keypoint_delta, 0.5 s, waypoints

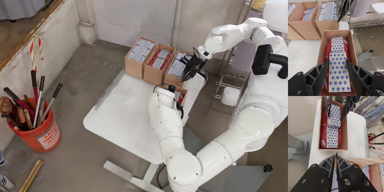R 197 1036 822, -46 87 -19, -84 -35 41, 0. L 129 1058 696, 23 83 51, 90 2 -43, 46. Camera 1211, 0 82 57, 100 0 0

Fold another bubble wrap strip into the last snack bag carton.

R500500500500500499500500499 L494525488491501503512502493
